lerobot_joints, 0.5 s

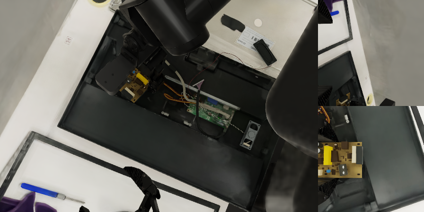R joints -34 -30 69 -111 -7 81 32, 321 -71 55, 4 17 -99, 96 -27 -1, 63. L joints 57 22 4 -138 11 15 -10, 273 188 193, 79 -36 -49, -39 -92 4, 105. Camera 178 127 980, 8 -16 -98, -91 -42 0
{"right_j1.pos": -34.4, "right_j2.pos": -30.3, "right_j3.pos": 69.4, "right_j4.pos": -111.0, "right_j5.pos": -6.8, "right_j6.pos": 81.2, "right_j7.pos": 32.2, "right_grip.pos": 60, "left_j1.pos": 56.5, "left_j2.pos": 21.6, "left_j3.pos": 4.0, "left_j4.pos": -137.8, "left_j5.pos": 11.5, "left_j6.pos": 15.2, "left_j7.pos": -9.6, "left_grip.pos": 100}

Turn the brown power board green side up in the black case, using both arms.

{"right_j1.pos": -20.0, "right_j2.pos": -45.9, "right_j3.pos": 55.6, "right_j4.pos": -117.3, "right_j5.pos": -12.9, "right_j6.pos": 51.0, "right_j7.pos": 31.5, "right_grip.pos": 21, "left_j1.pos": 46.8, "left_j2.pos": 29.5, "left_j3.pos": 0.3, "left_j4.pos": -124.2, "left_j5.pos": 14.5, "left_j6.pos": 1.2, "left_j7.pos": -26.8, "left_grip.pos": 94}
